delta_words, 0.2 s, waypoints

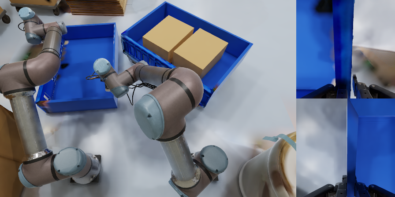R -231 912 644, -3 92 38, -100 0 -6, 13. L -703 913 1003, -2 95 31, -100 0 -7, 14. Camera 1012, -2 87 49, 100 2 0

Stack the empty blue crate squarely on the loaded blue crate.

R right 2 up 4 close 13 L left 1 up 3 near 1 close 14
